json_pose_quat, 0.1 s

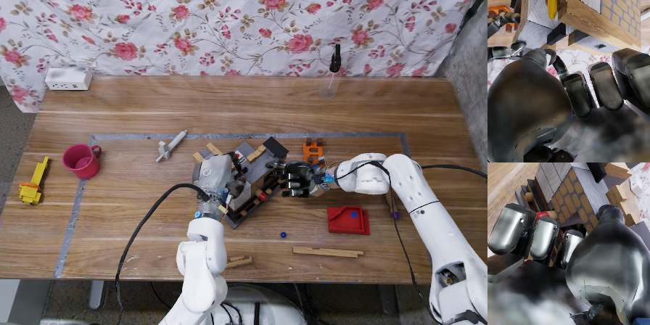R 594 -70 143, 27 96 -2, 1 2 100, 30, tips 1 -151 239, 2 -190 240, 9 -150 145, 31 -152 139, 49 -153 126. L 557 2 202, 45 -47 -76, 84 51 18, 0, tips -25 169 216, -27 176 217, -17 159 128, 3 163 122, 21 171 111. Camera 109 -12 1041, 49 1 -87, 2 -100 0
{"right": {"position": [0.594, -0.070, 0.143], "rotation": [0.097, 0.099, 0.707, 0.693], "gripper": 0.030, "thumb": [0.001, -0.151, 0.239], "index": [0.002, -0.190, 0.240], "middle": [0.009, -0.150, 0.145], "ring": [0.031, -0.152, 0.139], "little": [0.049, -0.153, 0.126]}, "left": {"position": [0.557, 0.002, 0.202], "rotation": [0.334, 0.487, 0.801, -0.092], "gripper": 0.000, "thumb": [-0.025, 0.169, 0.216], "index": [-0.027, 0.176, 0.217], "middle": [-0.017, 0.159, 0.128], "ring": [0.003, 0.163, 0.122], "little": [0.021, 0.171, 0.111]}}

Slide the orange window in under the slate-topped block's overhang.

{"right": {"position": [0.593, -0.081, 0.146], "rotation": [0.100, 0.098, 0.706, 0.694], "gripper": 0.032}}
